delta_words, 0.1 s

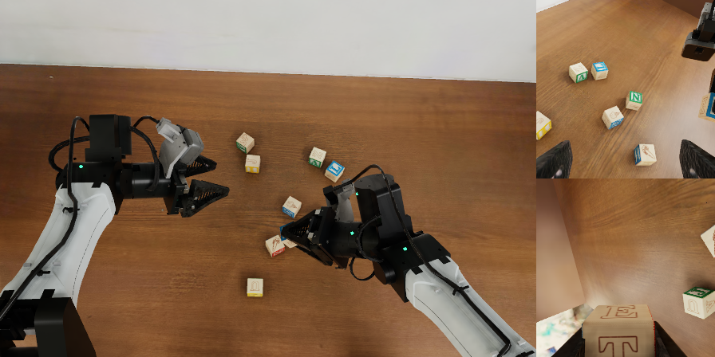R 48 735 240, -79 57 23, 53 82 -21, 31. L -85 691 329, 87 43 24, 38 -30 -87, 68. Camera 906, 1 90 43, 100 -1 0

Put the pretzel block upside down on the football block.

R left 11 down 4 near 12 tipaway 6 tipright 11 close 13 L left 19 up 10 away 10 tipaway 2 ccw 2 tipright 1 close 1
